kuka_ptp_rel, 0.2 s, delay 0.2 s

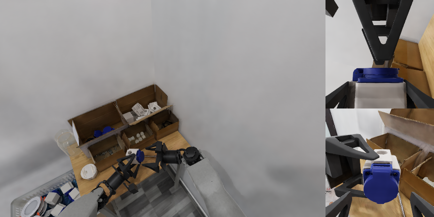R joints -3 -4 23 85 10 -3 60, 483 138 139, 12 96 -26, 99 -12 2, 75. L joints -9 44 -33 -89 -55 -20 -38, 472 185 133, 73 -67 15, -2 -24 -97, 64. Torso joints -205. Base. Camera 158 57 836, 67 1 -75, 1 -100 0

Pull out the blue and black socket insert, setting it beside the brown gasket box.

R: PTP_REL {A1 -0.26, A2 0.30, A3 0.75, A4 -0.53, A5 -0.66, A6 0.01, A7 -1.40}
R: GRIP(75.8)
L: PTP_REL {A1 -0.09, A2 -0.03, A3 -0.05, A4 -0.08, A5 -0.08, A6 0.15, A7 0.14}
L: GRIP(23.8)
